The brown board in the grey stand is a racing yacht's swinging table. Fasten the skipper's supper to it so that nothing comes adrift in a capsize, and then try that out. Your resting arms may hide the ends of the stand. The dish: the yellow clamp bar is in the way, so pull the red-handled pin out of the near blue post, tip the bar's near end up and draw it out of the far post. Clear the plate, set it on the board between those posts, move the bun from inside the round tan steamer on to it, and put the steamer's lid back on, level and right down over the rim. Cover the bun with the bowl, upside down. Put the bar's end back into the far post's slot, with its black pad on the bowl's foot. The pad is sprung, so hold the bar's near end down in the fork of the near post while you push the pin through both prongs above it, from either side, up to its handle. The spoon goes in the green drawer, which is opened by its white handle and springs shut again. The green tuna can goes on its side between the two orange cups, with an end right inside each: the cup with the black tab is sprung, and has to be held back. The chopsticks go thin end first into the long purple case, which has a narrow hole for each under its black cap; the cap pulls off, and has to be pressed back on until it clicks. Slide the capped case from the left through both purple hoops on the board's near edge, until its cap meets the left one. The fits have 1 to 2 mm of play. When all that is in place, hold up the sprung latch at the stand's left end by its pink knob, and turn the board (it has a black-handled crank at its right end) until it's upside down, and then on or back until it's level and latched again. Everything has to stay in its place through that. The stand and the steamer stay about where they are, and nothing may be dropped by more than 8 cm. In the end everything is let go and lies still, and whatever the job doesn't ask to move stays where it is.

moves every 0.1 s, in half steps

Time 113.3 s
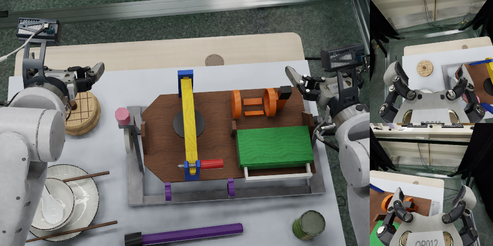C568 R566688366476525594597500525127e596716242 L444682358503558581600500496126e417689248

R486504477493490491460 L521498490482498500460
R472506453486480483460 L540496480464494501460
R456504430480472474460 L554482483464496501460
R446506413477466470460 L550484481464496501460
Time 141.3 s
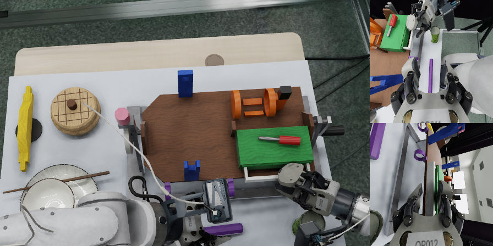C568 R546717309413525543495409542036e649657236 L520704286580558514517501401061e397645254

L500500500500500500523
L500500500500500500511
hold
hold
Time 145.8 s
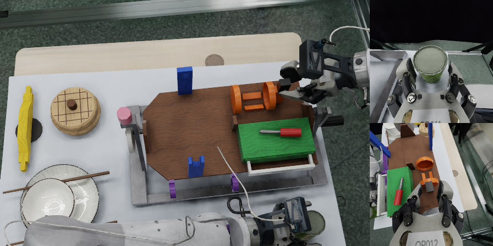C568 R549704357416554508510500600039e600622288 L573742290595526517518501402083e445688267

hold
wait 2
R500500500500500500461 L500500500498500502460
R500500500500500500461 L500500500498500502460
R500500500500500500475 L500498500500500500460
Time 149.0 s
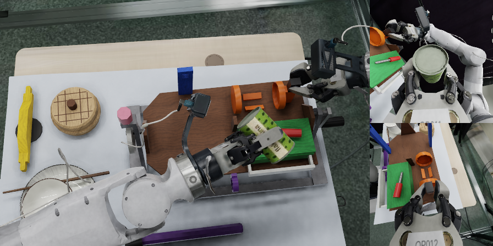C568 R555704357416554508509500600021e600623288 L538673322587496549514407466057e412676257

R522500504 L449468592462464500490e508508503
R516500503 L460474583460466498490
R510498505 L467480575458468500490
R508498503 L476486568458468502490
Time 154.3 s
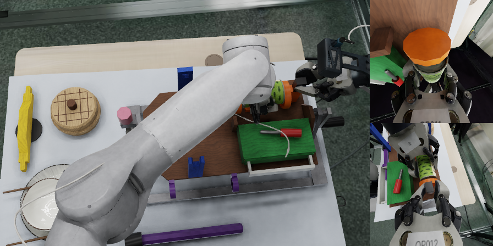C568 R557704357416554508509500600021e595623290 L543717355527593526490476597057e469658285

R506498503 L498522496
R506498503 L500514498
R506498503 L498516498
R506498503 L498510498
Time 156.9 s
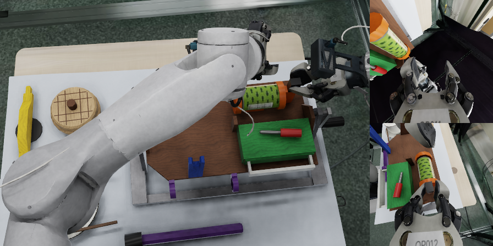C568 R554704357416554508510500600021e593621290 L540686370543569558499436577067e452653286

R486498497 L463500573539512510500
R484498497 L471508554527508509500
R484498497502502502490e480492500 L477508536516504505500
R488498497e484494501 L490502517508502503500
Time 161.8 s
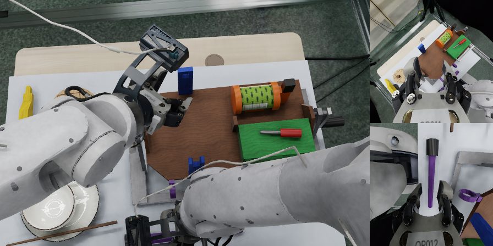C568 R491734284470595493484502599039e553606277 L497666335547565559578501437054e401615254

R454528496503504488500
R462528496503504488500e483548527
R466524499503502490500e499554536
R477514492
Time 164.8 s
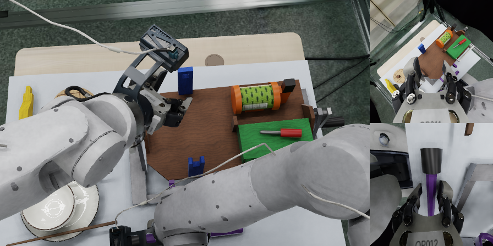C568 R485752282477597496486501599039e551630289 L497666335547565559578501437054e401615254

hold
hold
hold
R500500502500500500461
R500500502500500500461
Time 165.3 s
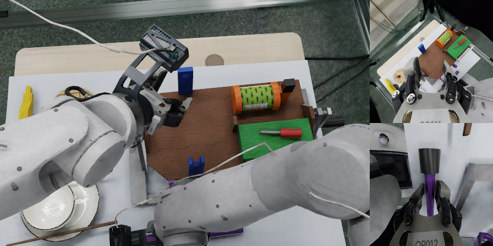C568 R484752283477597496487501599025e551630289 L497666335547565559578501437054e401615254

R500500500500500500474
R500500498500498500478
R500500498500498500478
R500500498500500500478
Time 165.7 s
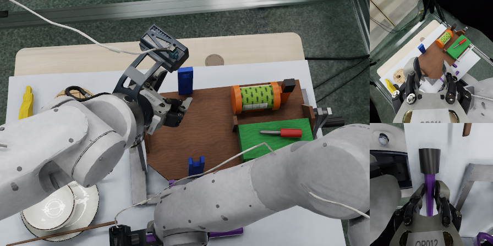C568 R484752283477597496486501599024e552629289 L497666335547565559578501437054e401615254

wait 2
R506474497500500502490
R513446495500500504490
R532418505503502516490e591452512
R549404513506502525490e632446510
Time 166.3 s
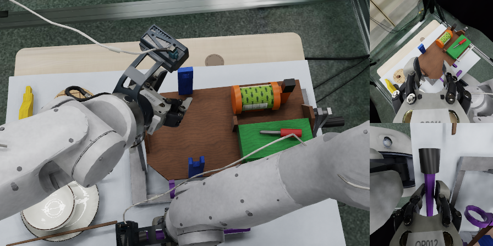C568 R489740284470595498487498599024e564623290 L497666335547565559578501437054e401615254

R561398512503504528490
R561396512503502528490
R565404516503502530490
R563410516503504532490e657480452
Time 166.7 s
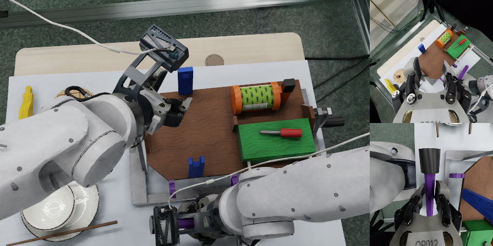C568 R501719288449586501490493599024e594613284 L497666335547565559578501437054e401615254

R563424514503506534490e658506444
R559434513502506538490
R561448512498506542490
R559456513498506546490
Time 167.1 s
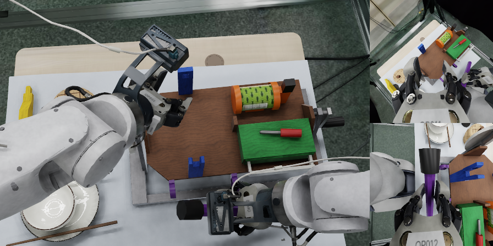C568 R513705291426567504495489599024e624619271 L497666335547565559578501437054e401615254

R557472513495506550490
R555482513495506552490
R557492517493508554490e580612417
R557498517493510556490e557606429
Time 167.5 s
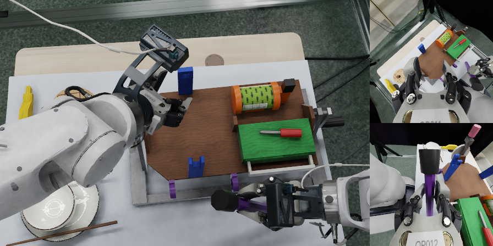C568 R523700293408538504500489599024e642636256 L497666335547565559578501437054e401615254

R558500519493510556490 L522502480501512492500
R559502517493506554490 L544502460501524486500
R557502517493506552490 L564508436500536478500
R553506515493506550490 L578508421501542472500
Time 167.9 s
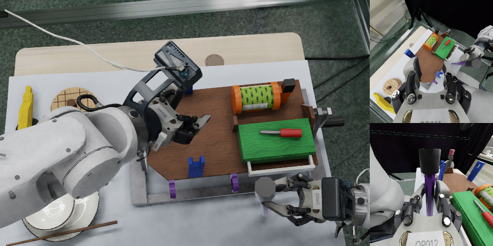C568 R537697297401492509510495599024e644648253 L507666325566557549563493423054e399619253

R537508507495504534490 L578524417507540472500
R522512502496500520490e490524521 L576532419513538473500
R508502503499500510490 L572550414514536475500e500560522
R502504502 L570558414519534474500e507570529
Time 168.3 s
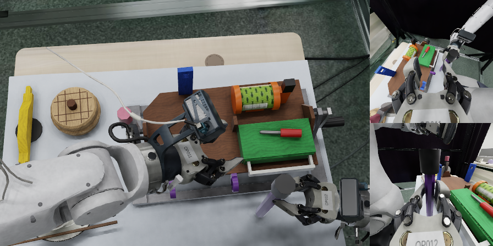C568 R541699298403479511511499599024e642652258 L523671310587536534538495408054e399628256

L564554418517530473500
L555554427512526479500
L539540449509518487500
L525530468505512490500
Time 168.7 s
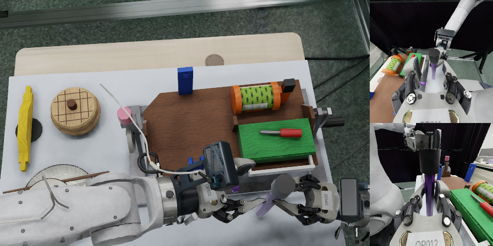C568 R541699298403479511511499599024e642652258 L533679298595521522523500403054e402637262

L511514487503504494500
L503510494
hold
hold
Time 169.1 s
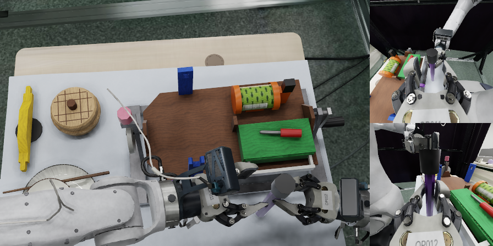C568 R541699298403479511511499599024e642652258 L534680296596518521521501402054e404639264

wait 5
L528508507
L553514513
L553510513
L543508512
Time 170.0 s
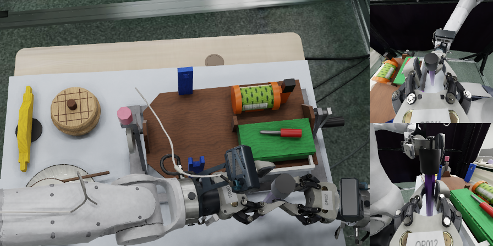C568 R541699298403479511511499599024e642652258 L543683298596518520521501402054e410642270

L535506511
L531506509
L518502506
L506500503e502512500
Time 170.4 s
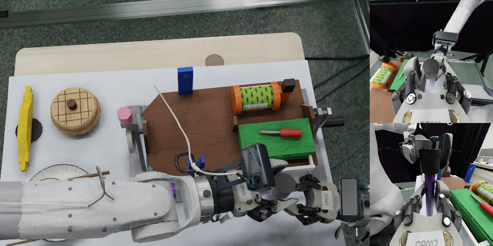C568 R541699298403479511511499599024e642652258 L548684299596518520520501402054e415643273

L502500504e498510498
L500498504
L500498504
hold
hold
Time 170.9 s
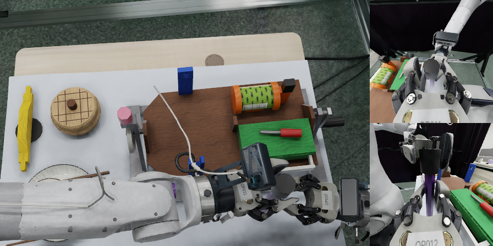C568 R541699298403479511511499599024e642652258 L548684299596518521521501402054e414645273

L500500502498500500460
L500500502498500500460
L498500502500500500460
L498500502500500500461
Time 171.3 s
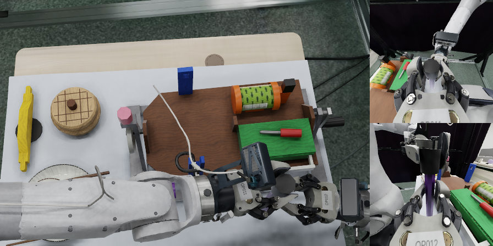C568 R541699298403479511511499599024e642652258 L548684299596518520521500402040e414645273

L500500502500500500461
L500500502500500500461
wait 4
L500488502
L500474502
L500464502
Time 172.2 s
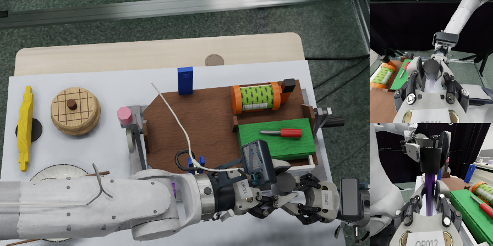C568 R541698298403479510511498599023e642652258 L548683299596519520521499402040e414644273

L500460500
L500462500
L500464498
L490468519502486496490
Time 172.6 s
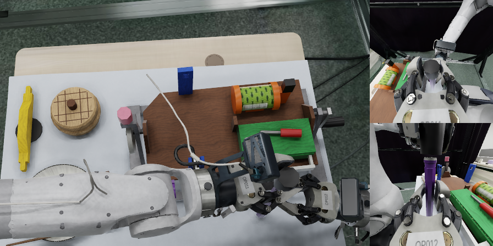C568 R541698298403479511511498599023e642652258 L548675300596518523523500403040e413641272

L480472538507474495490
L475488554505462494490
L472502562505456492490e500540496
L479540558500458496490e514558505
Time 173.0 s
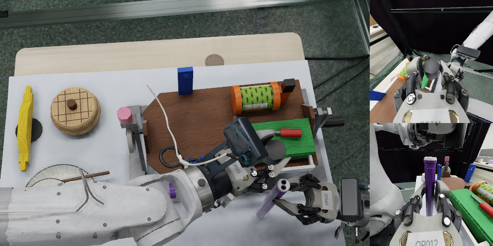C568 R541698298403479511511498599023e642652258 L541674314585513550550503414039e412646271

L487570553496462500490
L491588551494464501490
L491598553492464501490
L493598550492466503490
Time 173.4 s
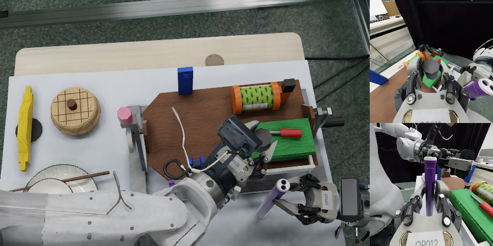C568 R541698298403479511511498599023e642652258 L539691326568515572572501431039e420659274

L494596548494466503490
L497576528496480502490e531574487
L499562510496492500490e514560479
L498532504
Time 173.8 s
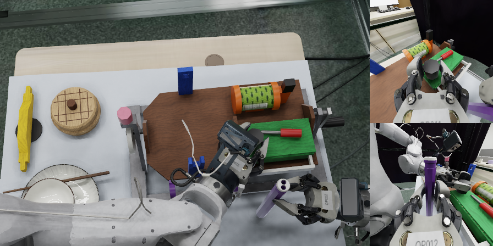C568 R541698298403479511511498599023e642652258 L537705331558518579581500441039e426670272

L502510500
L504496498
L502496498
L502496498
L502496498
L502496498
L502496498
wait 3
L500502500
L502508500
L502512500
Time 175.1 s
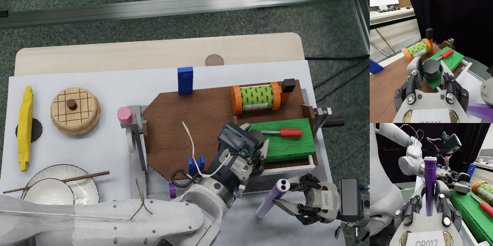C568 R541698298403479511511498599023e642652258 L538706331558518579581499441039e426672272

L500514498
L500512498
L502514498
L502512498e499514492
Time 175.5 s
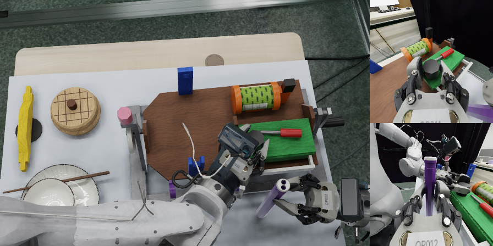C568 R541698298403479511511498599023e642652258 L538707331558517580581500441039e427673272

L500510498e497512492
L500500500500500500490
hold
hold
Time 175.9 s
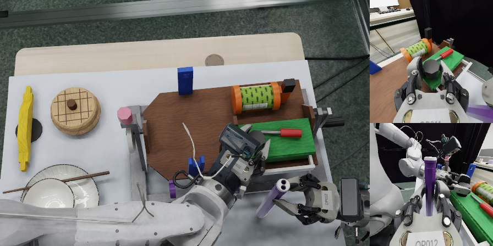C568 R541698298403479511511498599023e642652258 L538707331558516579581500441039e427674271

hold
L500502500498500500514
L500502500498500500513
L500502500500500500511
hold
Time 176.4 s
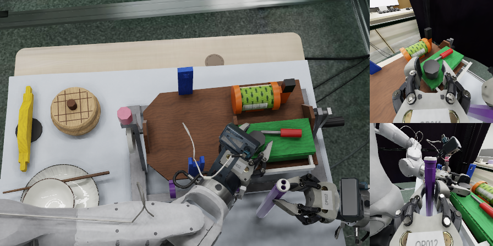C568 R541698298403479511511498599023e642652258 L539707331559517579580500441051e427674271

hold
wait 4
L498472498
L496442496
L496420498
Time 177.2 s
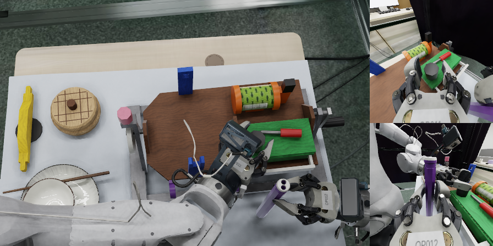C568 R541698298403479511511498599023e642652258 L538701330558517579580500441051e425671272

L496422496504500500500
L490442479519502514500e486472505
L485462462534506525500e485468507
L486488461528506525500
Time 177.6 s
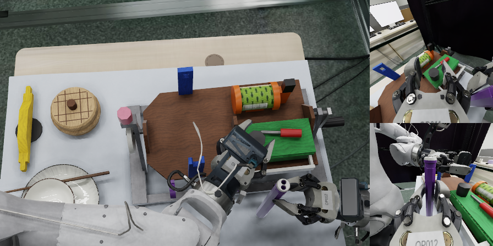C568 R541698298403479511511498599023e642652258 L536690325559511580578518440051e423665273

L487496467522506522500
L487494471520504520500
L486496473520502518500e484516482
L486498473521502516500e485512485
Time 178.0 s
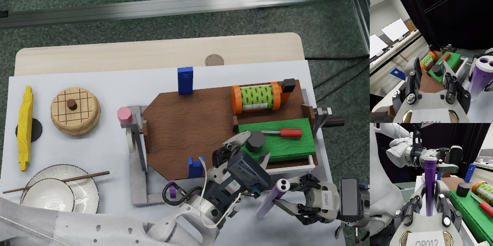C568 R541698298403479511511498599023e642652258 L534688320560506580573538443051e420664272

L487500471519504516500
L489500471518504518500
L488494473520504520500
L486494473520504518500
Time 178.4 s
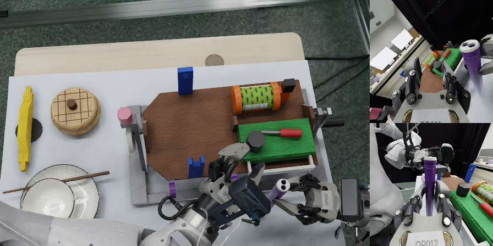C568 R541698298403479511511498599023e642652258 L532687314561502579565555448051e419662272

L486494473522504518500e481504484
L486498473520504518500e478514478
L486498475518502518500
L481494462530504525500
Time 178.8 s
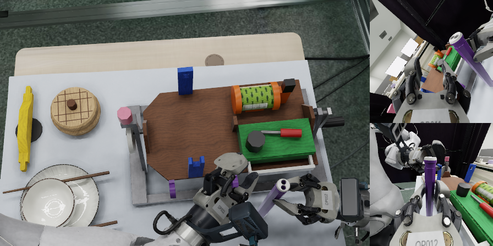C568 R541698298403479511511498599023e642652258 L529686309564497577555572457051e415662269

L476492452539506534500e465506467
L470502453533504535500e454510454
L463506460527502531500
L461508466522502528500
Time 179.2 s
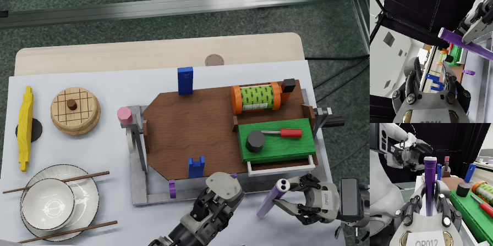C568 R541698298403479511511498599023e642652258 L523685298569493572531593480051e407661261

L456514472518498528500
L452518479512498527500
L447526485504496524500
L440528494498494522500
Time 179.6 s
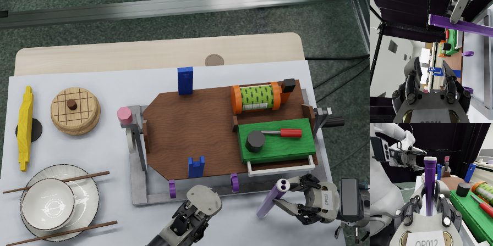C568 R541698298403479511511498599023e642652258 L513689294568501573513598487051e399656254

L438534498492492519500
L431540508486490517500
L429546511478488516500
L420552521473484514500
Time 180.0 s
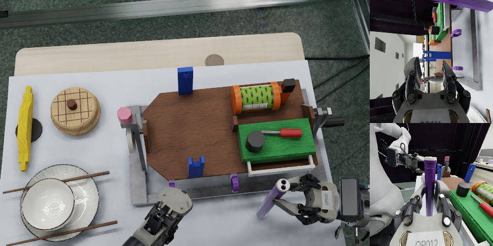C568 R541698298403479511511498599023e642652258 L501698295563517576502597477051e392650244

L417554524469484511500e472470433
L412560534465480509500e478474438
L408562544461476506500
L407564546459474508500
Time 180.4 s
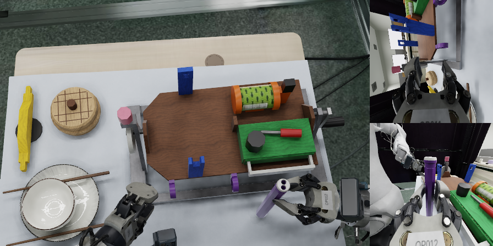C568 R541698298403479511511498599023e642652258 L481715301548547574502584446051e388643232

L405560549461474508500
L407560550461476506500
L403564551459474506500
L413556548463476507500
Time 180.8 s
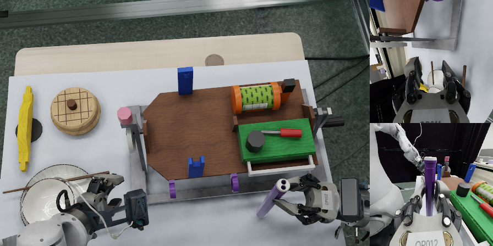C568 R541698298403479511511498599023e642652258 L462730309532572562511562422051e388641232

L426548545469480507500
L449532533480488504500
L464520525488492503500
L483508512494496501500
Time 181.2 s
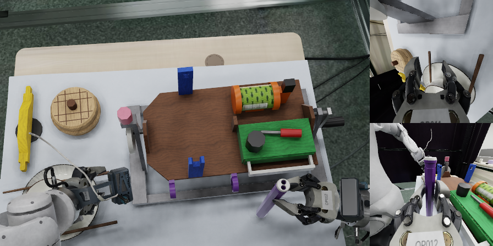C568 R541698298403479511511498599023e642652258 L452737314525581553516550415051e389641236

L495498510
L502496504
L502496504
L502496504
L502496504
L502496502
L502496502
L502498502
hold
L506516517502500500468
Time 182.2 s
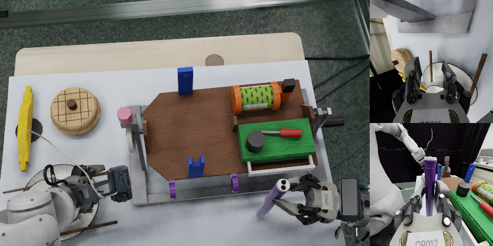C568 R541698298403479511511498599023e642652258 L452737315525581553516550415051e389641236

L511536531502498500468
L512538527500498500480
L508528519
L507520515
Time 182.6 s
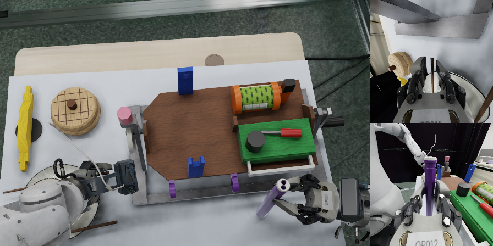C568 R541698298403479511511498599023e642652258 L454744320524581553516551415021e392644244

L507520513
L503512508
L502504502
hold
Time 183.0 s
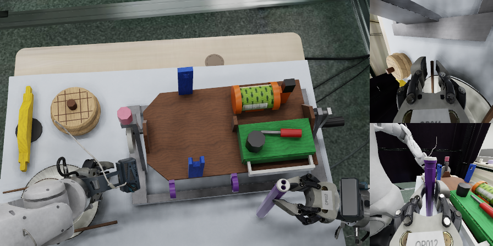C568 R541698298403479511511498599023e642652258 L454746321524581553516551415020e393645246

hold
hold
L502498500500500498479
L500500500500500500479
L500500500500500500491
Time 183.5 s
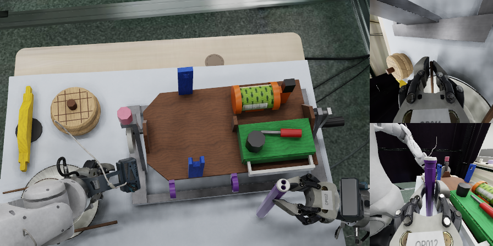C568 R541698298403479511511498599023e642652258 L454746322525581553517551416007e393645246

L500500500500500500494
L500500500500500500494
L500500500500500500494
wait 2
L493486505
L487472509
L484444517
